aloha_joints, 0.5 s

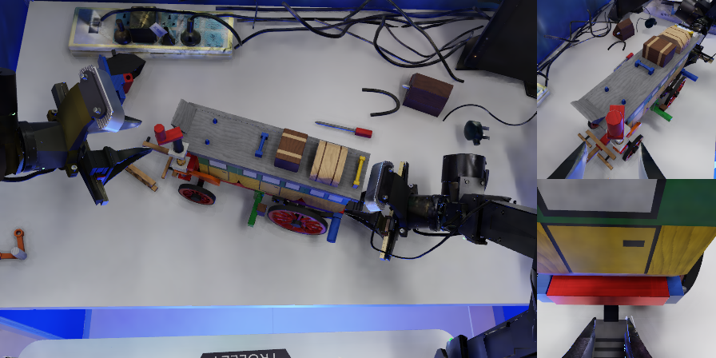R joints -6 94 33 -5 -59 -66, 279 -187 42, 27 83 -49, 95 -31 0, 22. L joints -8 73 61 -34 48 41, 308 132 241, 34 -80 -49, -92 -38 -1, 40. Camera -4 10 856, 38 -7 -92, -4 -100 6
[-0.142, 1.266, 1.059, -0.589, 0.841, 0.709, 0.45, -0.105, 1.637, 0.569, -0.096, -1.024, -1.151, 0.25]

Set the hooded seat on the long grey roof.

[-0.168, 1.400, 1.473, -0.926, 0.701, 0.579, 0.51, -0.105, 1.637, 0.569, -0.096, -1.024, -1.151, 0.00]
